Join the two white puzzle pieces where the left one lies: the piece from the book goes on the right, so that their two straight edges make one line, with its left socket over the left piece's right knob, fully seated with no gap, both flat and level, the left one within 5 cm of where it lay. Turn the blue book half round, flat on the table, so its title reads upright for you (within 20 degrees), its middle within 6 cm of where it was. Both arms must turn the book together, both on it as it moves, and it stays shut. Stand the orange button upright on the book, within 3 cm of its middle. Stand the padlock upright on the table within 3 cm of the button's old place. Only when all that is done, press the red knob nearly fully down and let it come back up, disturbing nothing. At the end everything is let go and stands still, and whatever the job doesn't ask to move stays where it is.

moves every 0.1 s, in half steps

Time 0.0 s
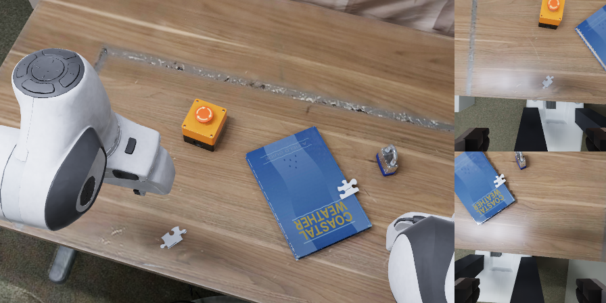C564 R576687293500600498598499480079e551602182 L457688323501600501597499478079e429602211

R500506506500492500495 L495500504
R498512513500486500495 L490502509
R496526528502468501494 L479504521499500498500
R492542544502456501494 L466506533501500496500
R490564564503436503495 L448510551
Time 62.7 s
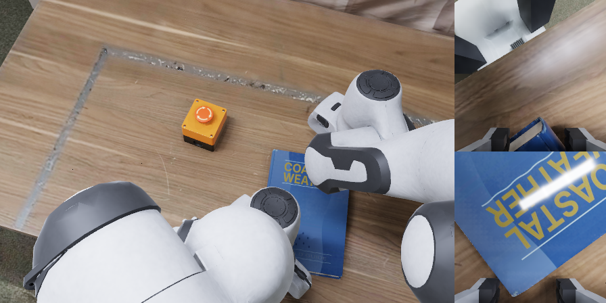C564 R560758366501600501431500573046e569630279 L517760314500600500431500572045e484614265

R497512509 L513508502
R497510505 L509506503
R498504501 L505504503
L503502503
R499496496
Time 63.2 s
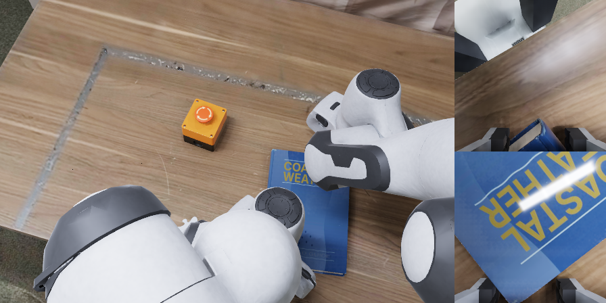C564 R560760367500600500431500572046e570632280 L518761314500600500430500572045e486615264

R499496496
R499496496
R499496496
R499496496
R499496496
R499496496
R499496496
R499496496
R499496496
R499496496
R499496496
R499496496
R499496496
R499496496
R501498496
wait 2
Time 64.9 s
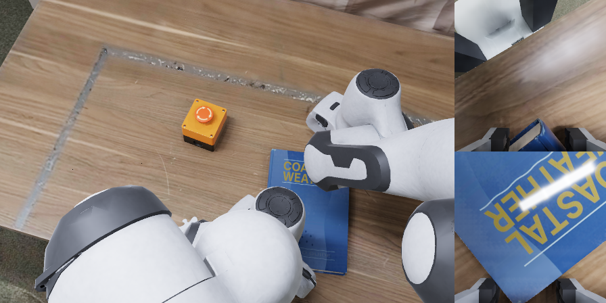C564 R560759367500600500431500572046e569631280 L519761314500600500431500572045e486615264

hold
hold
hold
R502502501500500500525 L498498501502500499533
R502502501500500500525 L498498501502500499533
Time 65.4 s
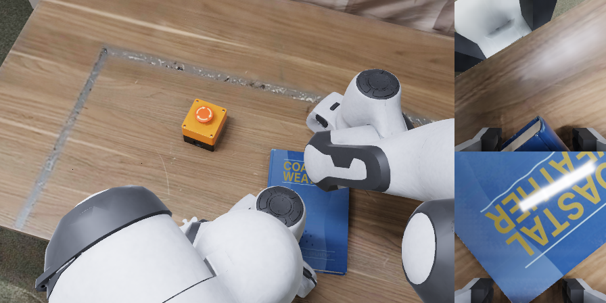C564 R560760366500600500431500572064e569631280 L519760314500600500431500572067e486615265

R502500501500498500515 L493498496500498500520
L485500492
R502490501500496500500 L482490489500496500500
R502482501 L481482487
R504460501500494500500 L481460485
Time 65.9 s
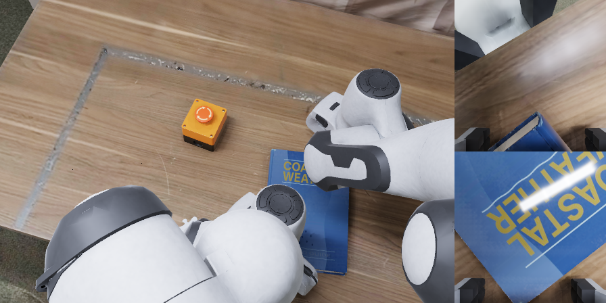C564 R560759367500600500430500572070e569631280 L519760315500600500430500572078e486615264

R504442499 L480440481
R503416497 L477420486498508501500
R505396494 L474406491496518501500
R508392491500508500500 L467410510494536502500
R512394490500516500500 L461418522494550500500
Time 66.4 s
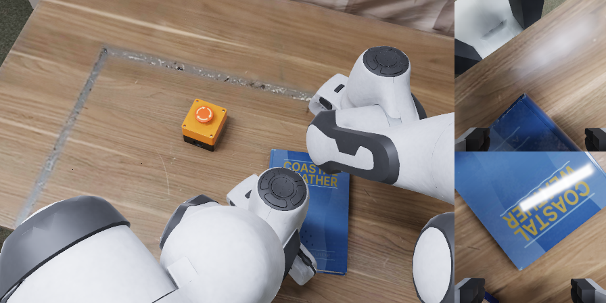C564 R560746368500600500430500571070e569624274 L519750319500600503437498578078e479609260

R517416489500534500475 L451436540494568502500
R522436489501548502475 L446450551494582502500
R530464489501568502489 L443460563494592502500
R536484489499582502510 L448464572494598502500
R543496491499592502500 L454466576496600501500
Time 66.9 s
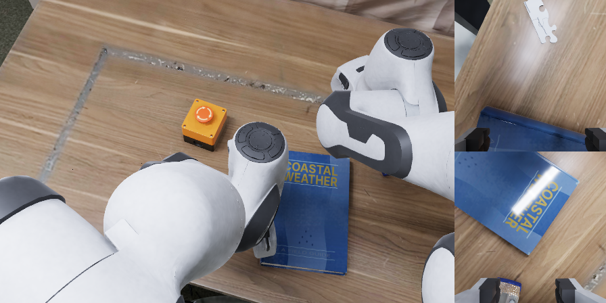C564 R564733367498600500460499592045e568617268 L511740333501600502489498599078e470605265

R544502493499598502500 L458466575497602503500
R541502496500602500500 L460468575497602503500
R537500499502602499500 L461470574497602503500
R535498500502604499500 L460476577497602503500
R536496502504604499500 L459484579497602505500
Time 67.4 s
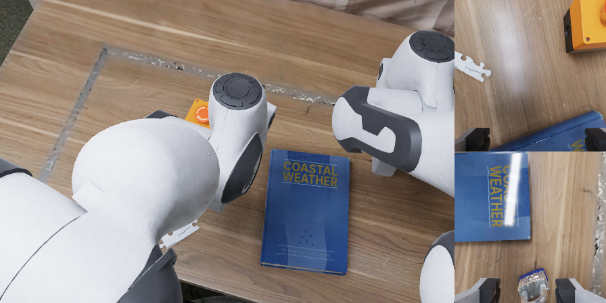C564 R571733366496600500523501597045e568616267 L504734350502600501552498586078e466606271

R538498503504604499500 L457494581497602505500
R538498503506604498500 L456500584497602505500
R540500503506602498500 L456506584498602507500
R540500503506602498500 L457508586498602507500
R537504504506594498500 L457508586498602507500
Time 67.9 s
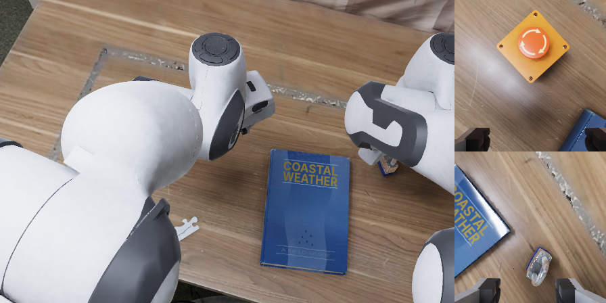C564 R578733365496600501577502564045e566616267 L497733366502600501593498536078e464609280

R535508504506586498500 L459506587497602505500
R526512505508570498500 L460508583497596505500
R523516506508558498500 L459508581497590505500
R516518506505540496500 L466516568497578505500
R511518507505526496500 L471524559497566505500
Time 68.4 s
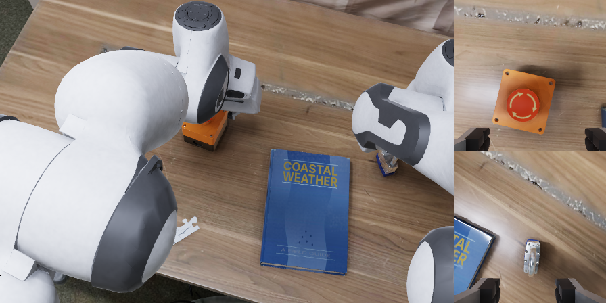C564 R582734364496600503595503530045e565616267 L491735382502600501598498480078e462614289

R509516510505516496500 L478530540497548505500
R508514512505510496500 L485532525497534505500
R508514512505506496500 L489528512497520505500
R508514514505506496500 L491520505499512504500
R508514514505504494500 L492510502499506502500
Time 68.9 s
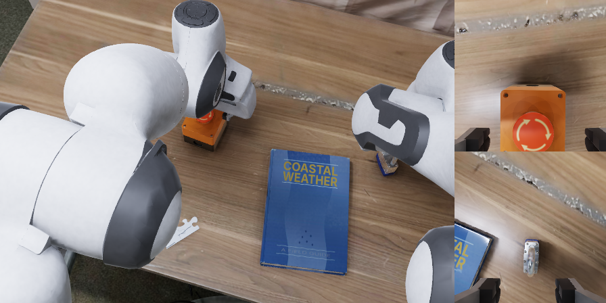C564 R582735364497600504597502526045e565616268 L489740386501600499593499463078e463619295

R505512511505504496500 L492502502
R503510510 L490496503
R502504506 L490496501
R503500503 L490496501
R503496503 L489496499
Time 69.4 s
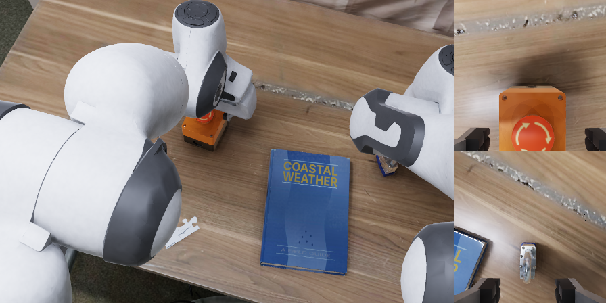C564 R583737365498600506597501524045e565617269 L489741386501600499592499462078e463619295

R501496502 L489496499
R501496502 L493496498
L497494497
L501494496
L503494495
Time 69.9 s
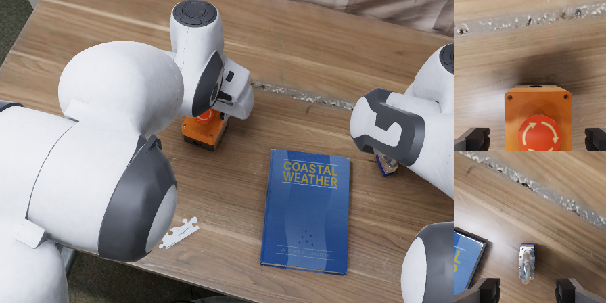C564 R583736366498600506597500524045e565617269 L488741386500600499592500461078e461619296

L501494496
L499496496
L499498496
L496498495
L496500495
L496500495
L496500495
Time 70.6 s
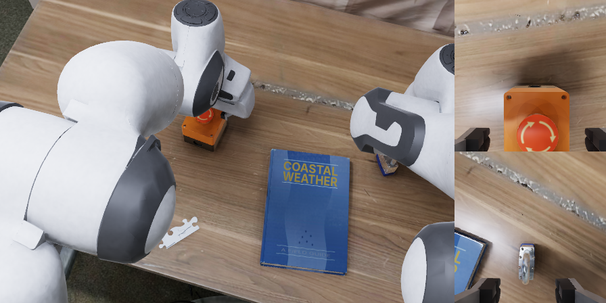C564 R583736366498600506597500524045e565617269 L488740386500600500592499462078e461619296

L497500497
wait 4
R498506499 L500504500
R498512499 L500508500
R496526501498502499500 L502518499
R494538502496504499500 L502524501
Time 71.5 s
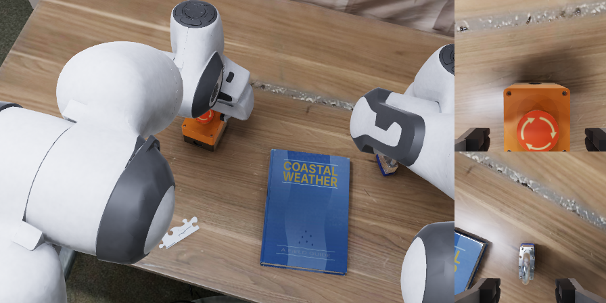C564 R583737365498600506597500524045e565618269 L488741385500600499592499462078e461619295

R494538502 L505524503
R495540506 L506526505
R497536509499506498500 L506526507
R497534511 L507526508
R498526513 L507524510
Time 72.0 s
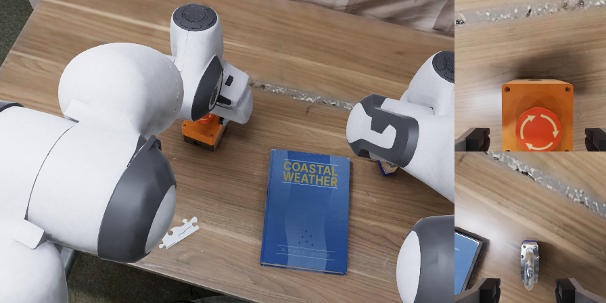C564 R582742364498600503597501522045e565620271 L487742384500600498592499462078e461619296

R498526513 L507522510
R500526513 L509522510
R500528513 L510522512
R500528513 L510520512
R500528513 L510520512
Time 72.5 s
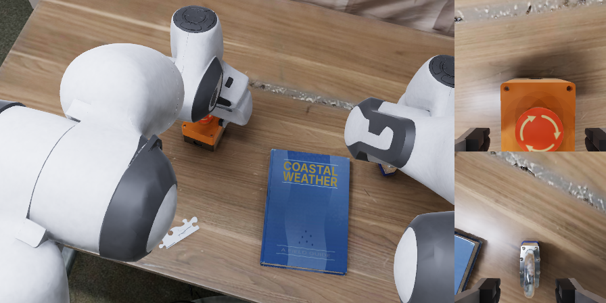C564 R582745364498600502598501522045e565621273 L487743384499600497592500462078e462620296

R498522515 L510518512
R498518515 L510516512
R498514513 L510516512
R498512513 L509516510
R498512513 L507512508
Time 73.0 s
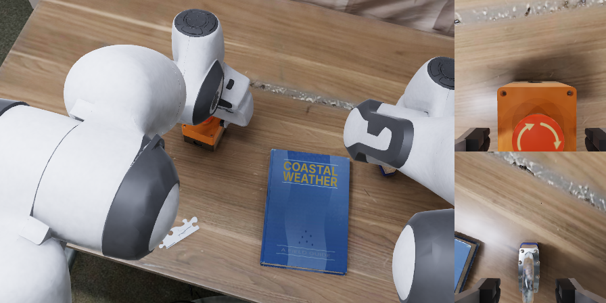C564 R582746365498600503598501522045e565622274 L488745385500600499592500461078e462621297

R499510511 L504506507
R498508507 L502500508
R501504504 L502496508
L502496506
hold
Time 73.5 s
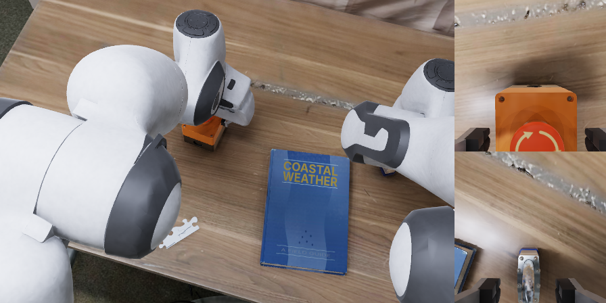C564 R582748366499600504598500521045e564623275 L488745385500600500592500461078e462621297

hold
hold
hold
hold
hold
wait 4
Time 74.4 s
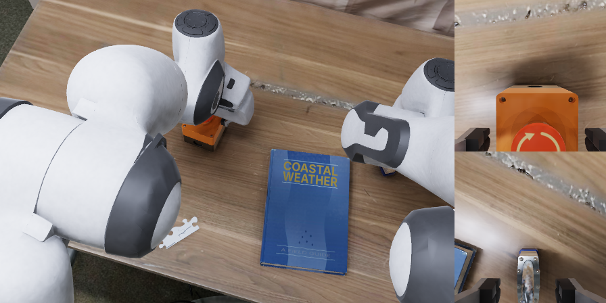C564 R582748366499600505598500521045e564623275 L488746386500600500592500462078e462621298

hold
hold
hold
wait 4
R499498496500500500460 L500502500
R499498496498500501460 L500506500
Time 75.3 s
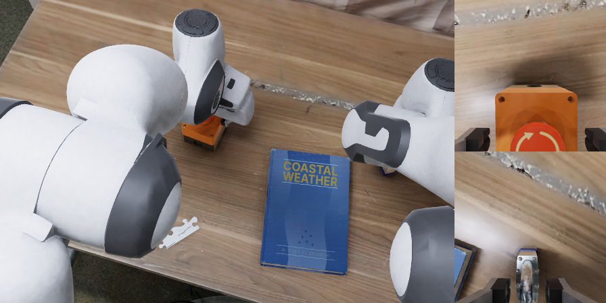C564 R582748366499600505598500521018e565623275 L488746386500600499592500462078e462621298

R499498496498500501472 L500514500
R499498496498500501492 L501520502
R499498498500500500492 L501520502
R499498498500500500492 L501522504
R499498498 L500522506
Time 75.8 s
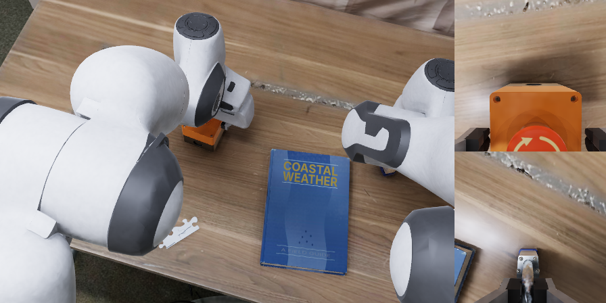C564 R582748366499600505598500521009e565623275 L488748385500600498592499462078e463623299

R499498498 L500520508
R499498498 L500518506
R499498498 L500516506
R499498498 L502512506
L502508506
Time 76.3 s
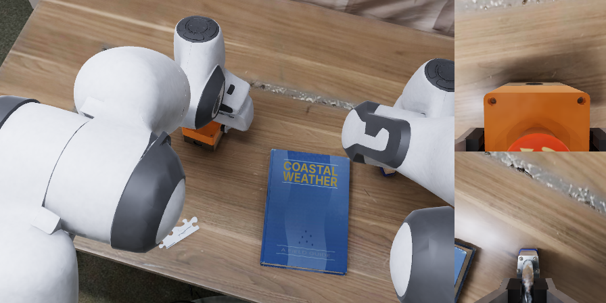C564 R582748366499600504598500521009e565623275 L488750384500600497592499462078e463624300

L502506508
L500506508506500500500
L500506508506500500500
L500506506
L501504502
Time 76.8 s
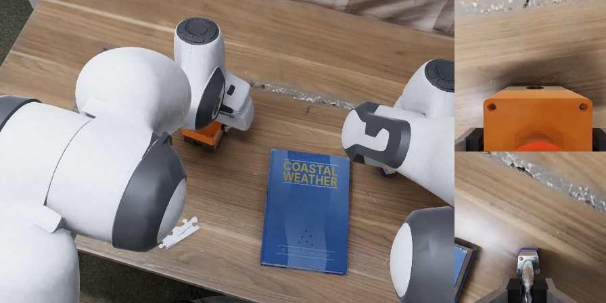C564 R582747366499600504598500521009e565623275 L488751386500600499592500462078e463624300

hold
hold
hold
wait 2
R498496501 L499498498500500500488
R498490501 L499498498500500500488
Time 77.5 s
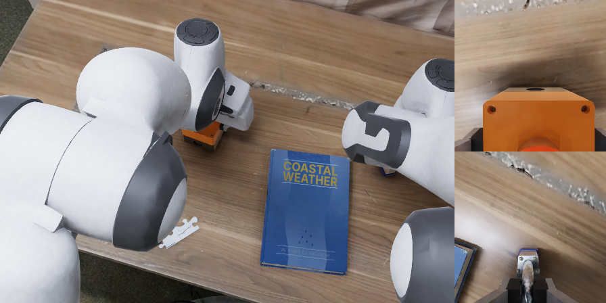C564 R582747366499600505598500521009e565623274 L488751386500600500592500462071e463625300

R502480501 L499498498500500500495
R506470505 L499498498500500500495
R517462508 L499496498500500500495
R526456511 L499494498500500500505
R539456520 L499480498
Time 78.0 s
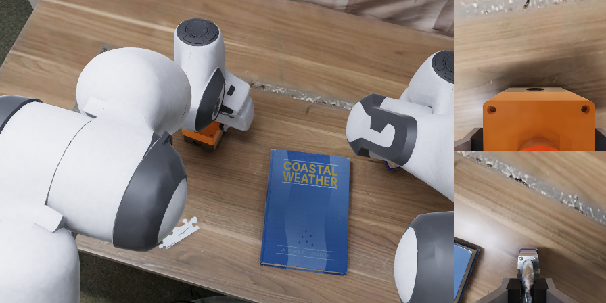C564 R584742367499600506598500520009e565621272 L488751386500600500592500462071e463624300

R548460528 L499466498
R548466529 L503442495
R545474531 L505420490
R535482527496496499492 L524416468
R526490524496494499492 L540420444
